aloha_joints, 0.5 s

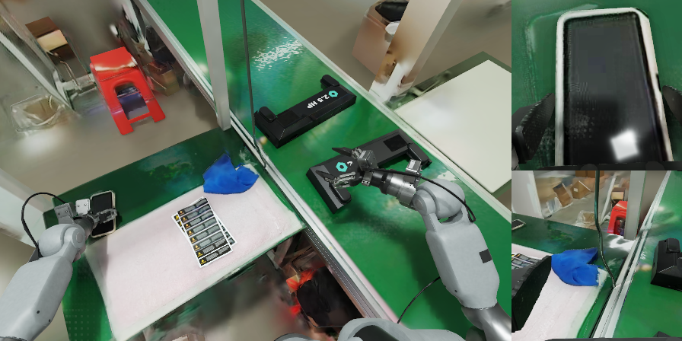R joints -114 37 108 114 67 -35 -41, 417 -443 283, 89 38 -26, 39 -92 0, 100. L joints -35 -55 89 -63 -114 29 -8, 777 235 7, 60 -16 -78, -25 -97 0, 88. Camera 132 -33 939, 46 -28 -84, -52 -85 0
[-0.606, -0.956, 1.552, -1.092, -1.984, 0.502, -0.138, 0.87, -1.997, 0.639, 1.879, 1.994, 1.175, -0.611, -0.719, 1.00]

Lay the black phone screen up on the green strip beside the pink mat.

[-0.658, -0.927, 1.548, -1.140, -2.001, 0.538, -0.161, 0.47, -1.997, 0.639, 1.879, 1.994, 1.175, -0.611, -0.719, 1.00]
